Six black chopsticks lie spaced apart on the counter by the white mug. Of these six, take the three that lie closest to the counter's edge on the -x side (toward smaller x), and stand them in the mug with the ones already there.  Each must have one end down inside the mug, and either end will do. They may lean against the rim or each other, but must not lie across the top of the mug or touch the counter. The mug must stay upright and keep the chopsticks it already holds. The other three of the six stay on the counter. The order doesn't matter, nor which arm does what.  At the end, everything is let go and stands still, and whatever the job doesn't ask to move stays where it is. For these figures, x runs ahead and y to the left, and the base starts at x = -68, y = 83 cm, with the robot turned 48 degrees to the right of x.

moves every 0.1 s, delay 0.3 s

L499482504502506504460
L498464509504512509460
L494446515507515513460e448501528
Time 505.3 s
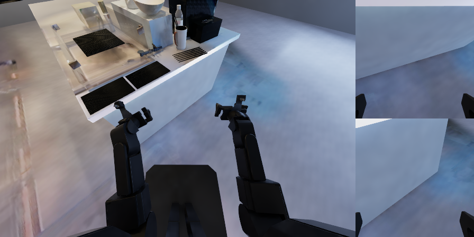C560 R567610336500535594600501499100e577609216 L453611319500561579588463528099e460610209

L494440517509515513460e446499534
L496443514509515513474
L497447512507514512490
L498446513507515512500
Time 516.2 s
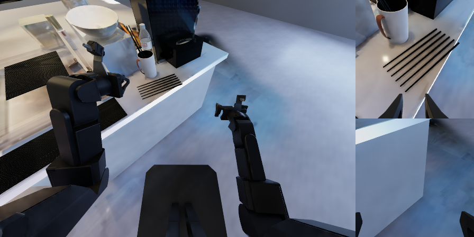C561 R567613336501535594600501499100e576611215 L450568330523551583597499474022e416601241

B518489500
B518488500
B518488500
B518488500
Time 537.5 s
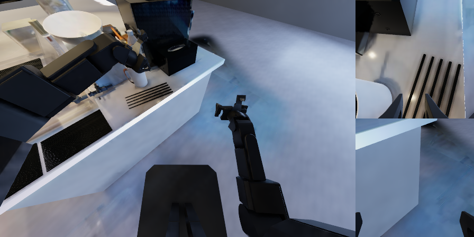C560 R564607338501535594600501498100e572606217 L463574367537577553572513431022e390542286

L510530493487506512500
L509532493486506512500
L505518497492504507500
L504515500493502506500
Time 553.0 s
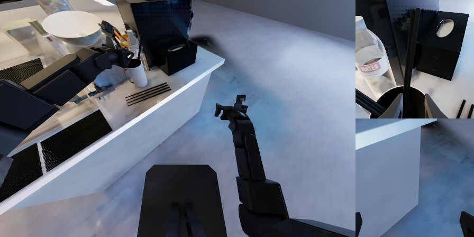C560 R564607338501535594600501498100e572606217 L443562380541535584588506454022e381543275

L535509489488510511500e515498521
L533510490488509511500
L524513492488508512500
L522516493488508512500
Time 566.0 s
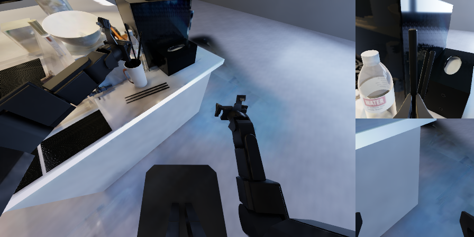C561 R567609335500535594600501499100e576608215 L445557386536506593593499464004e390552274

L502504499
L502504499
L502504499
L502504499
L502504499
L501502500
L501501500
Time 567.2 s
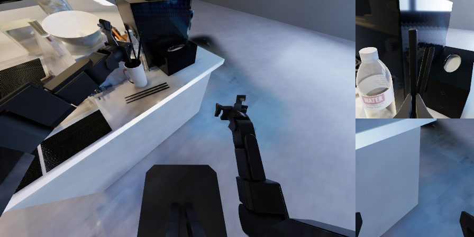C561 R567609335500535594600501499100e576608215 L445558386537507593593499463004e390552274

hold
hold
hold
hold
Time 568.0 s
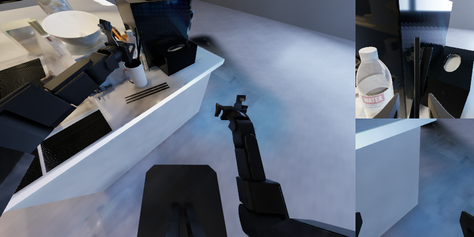C561 R567609335500535594600501499100e576608215 L445558386536507593593499464029e389552273

L497486472
L497488469
L498492480
L500491484
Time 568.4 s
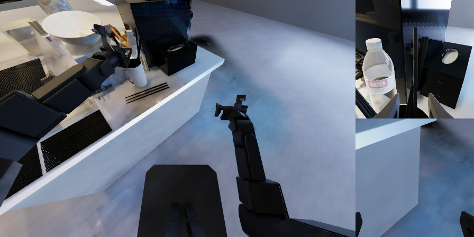C561 R567609335500535594600501499100e576608215 L443559376535508593593499464029e385551267

L499490485
L498491483
L498491486
L500491488
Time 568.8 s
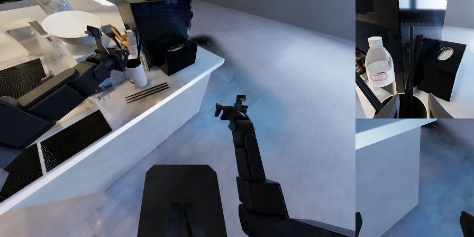C561 R567609335500535594600501499100e576608215 L442558369536508593593499464029e381550261

L499492489e496502490
L498493489e496501489
L498492489
L500491490
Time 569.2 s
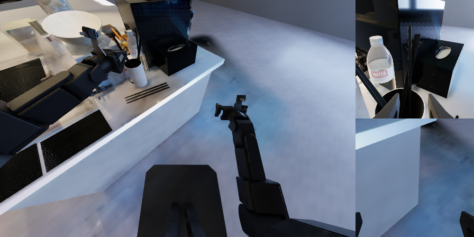C561 R567609335500535594600501499100e576608215 L441557365536508593593499464029e379549258

L499492493
L500494496
L500494497
L500494497
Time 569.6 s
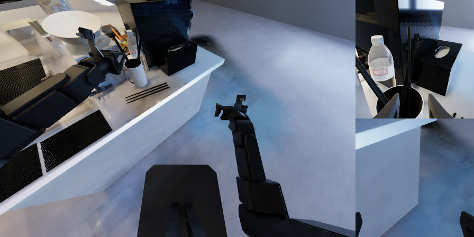C561 R567609335500535594600501499100e576608215 L440557363536508593593499464029e378549255

L500493497
L500493497
L499495498
L499496498
L499496498
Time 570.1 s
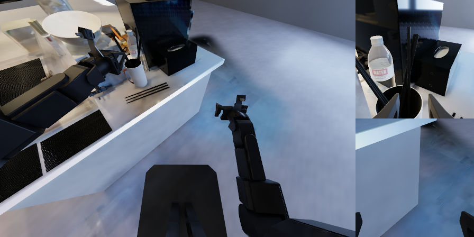C561 R567609335500535594600501499100e576608215 L440556362536508593593499464029e378549255

L499496498
L499496498
L499496498
L499498499
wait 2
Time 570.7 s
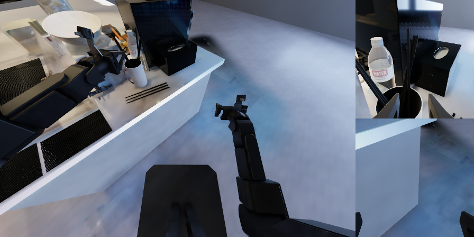C561 R567609335500535594600501499100e576608215 L440555362536507593593499464029e378549255

hold
hold
hold
hold
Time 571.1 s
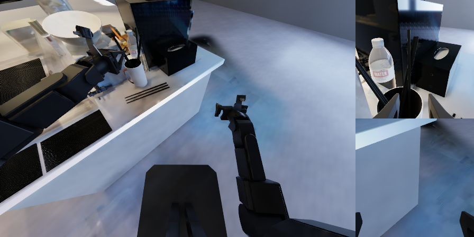C561 R567609335500535594600501499100e576608215 L440555362536507593593500464029e378549255

hold
hold
hold
hold
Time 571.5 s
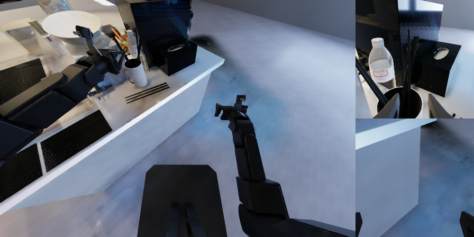C561 R567609335500535594600501499100e576608215 L440555362536507593593499464029e378549255

hold
hold
hold
hold
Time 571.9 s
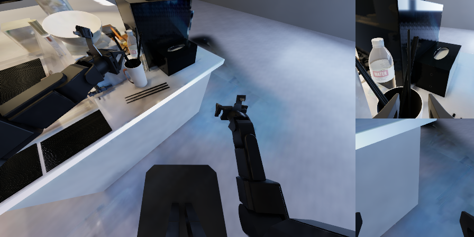C561 R567609335500535594600501499100e576608215 L440555362536507593593499464029e378549255

done
